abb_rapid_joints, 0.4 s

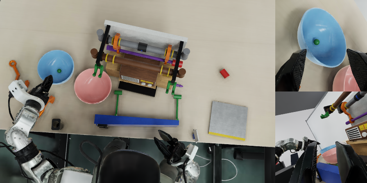R joints 26 5 -4 -17 36 -2 81, 158 -59 122, 52 71 48, 85 -38 -37, 25. L joints -5 41 49 -2 -95 62 27, 295 343 94, 88 2 -48, 38 -66 66, 56. Camera 77 -5 940, 26 3 -97, 13 -99 0
T_ROB_R: MoveAbsJ [26.3,5.5,-4.4,-16.7,36.4,-2.2,80.6], vmax, fine, tool0;
T_ROB_R: g_MoveTo 24.9;
T_ROB_L: MoveAbsJ [-5.1,41.3,49.4,-1.5,-95.0,62.4,27.0], vmax, fine, tool0;
T_ROB_L: g_MoveTo 55.9;

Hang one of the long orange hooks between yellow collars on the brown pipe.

T_ROB_R: MoveAbsJ [24.6,6.7,1.8,-3.1,32.0,-18.1,80.8], vmax, fine, tool0;
T_ROB_R: g_MoveTo 24.1;
T_ROB_L: MoveAbsJ [-3.1,46.9,49.0,2.1,-88.8,62.7,23.0], vmax, fine, tool0;
T_ROB_L: g_MoveTo 56.5;
